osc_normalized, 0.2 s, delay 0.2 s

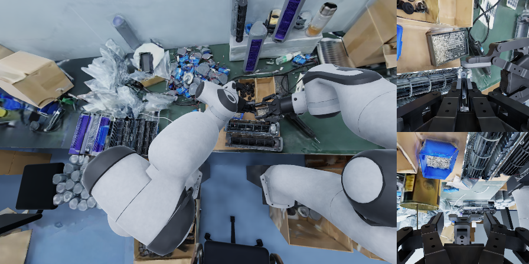R 329 -132 192, -1 86 -50, -100 -1 1, 53. L 331 -105 201, 0 -71 -71, 1 -71 71, 5. Camera 47 31 939, 22 18 -96, 4 -98 -17

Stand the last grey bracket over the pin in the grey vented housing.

[-0.003, -0.003, -0.004, 0.000, 0.000, 0.000, -0.28, 0.003, 0.003, -0.003, 0.000, 0.000, 0.000, 0.99]
